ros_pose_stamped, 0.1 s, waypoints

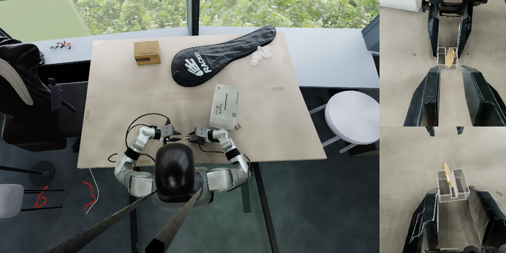R 228 -47 10, 8 88 -46, 99 -10 -1, 28. L 227 7 49, -1 -86 -50, -100 1 1, 21. Camera -41 -41 994, 32 -1 -95, -6 -100 -1
right_pose: {position: {x: 0.2275, y: -0.0475, z: 0.0105}, orientation: {x: -0.635, y: -0.571, z: -0.382, w: 0.353}}
right_gripper: {position: 0.0282}
left_pose: {position: {x: 0.2268, y: 0.0071, z: 0.0493}, orientation: {x: 0.612, y: -0.615, z: 0.348, w: 0.356}}
left_gripper: {position: 0.0210}

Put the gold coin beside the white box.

right_pose: {position: {x: 0.2280, y: -0.0476, z: 0.0098}, orientation: {x: -0.637, y: -0.569, z: -0.381, w: 0.353}}
right_gripper: {position: 0.0186}
left_pose: {position: {x: 0.2264, y: -0.0113, z: 0.0372}, orientation: {x: 0.616, y: -0.619, z: 0.340, w: 0.348}}
left_gripper: {position: 0.0204}
